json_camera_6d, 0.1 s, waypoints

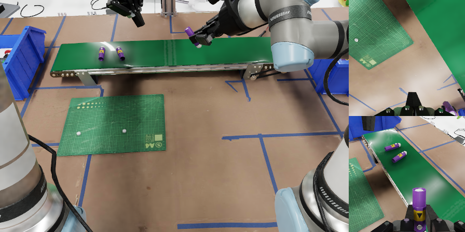R 59 -225 749, -64 10 76, 48 -72 50, 18. L -92 -250 704, 42 76 49, 53 -64 55, 0. Camera 631, -1 -65 -76
{"right": {"position": [0.059, -0.225, 0.749], "rotation": [-0.598, -0.682, -0.421, 0.477, -0.725, 0.498], "gripper": 0.018}, "left": {"position": [-0.092, -0.250, 0.704], "rotation": [-0.737, -0.034, 0.675, 0.532, -0.644, 0.549], "gripper": 0.000}}

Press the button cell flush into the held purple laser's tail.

{"right": {"position": [0.177, -0.246, 0.769], "rotation": [-0.715, -0.608, -0.345, 0.413, -0.765, 0.493], "gripper": 0.000}, "left": {"position": [-0.104, -0.224, 0.697], "rotation": [-0.768, -0.097, 0.633, 0.531, -0.649, 0.544], "gripper": 0.000}}
